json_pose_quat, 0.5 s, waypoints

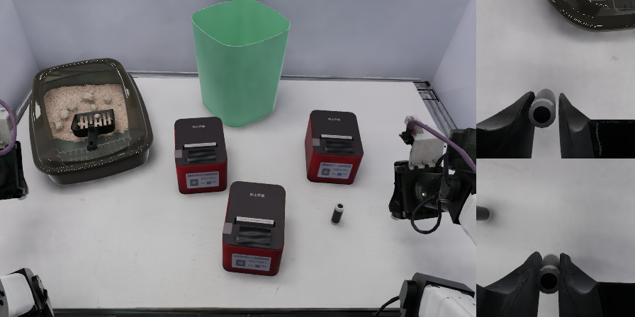R 221 -322 98, 69 13 -71, 17 -98 -1, 18. L 253 406 99, 71 8 -70, 12 -99 0, 18. Camera -243 3 699, 69 -2 -72, -1 -100 2
{"right": {"position": [0.221, -0.322, 0.098], "rotation": [0.039, -0.921, -0.078, -0.380], "gripper": 0.018}, "left": {"position": [0.253, 0.406, 0.099], "rotation": [0.023, -0.921, -0.055, -0.385], "gripper": 0.018}}

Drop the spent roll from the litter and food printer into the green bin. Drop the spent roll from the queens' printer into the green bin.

{"right": {"position": [0.244, -0.307, 0.135], "rotation": [0.040, -0.911, -0.082, -0.403], "gripper": 0.000}, "left": {"position": [0.253, 0.405, 0.099], "rotation": [0.021, -0.921, -0.055, -0.385], "gripper": 0.000}}
